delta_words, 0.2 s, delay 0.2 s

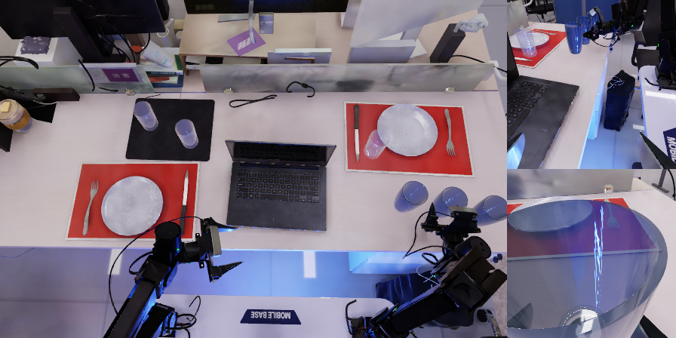R 544 1152 338, 9 28 96, 99 2 -10, 70. L -89 1012 198, 95 27 18, 19 -1 -98, 87. Camera 1209, -4 92 38, 100 4 0

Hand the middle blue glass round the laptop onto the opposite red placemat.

R left 1 up 17 near 4 tipaway 0 close 17 L right 0 tipaway 0 open 1
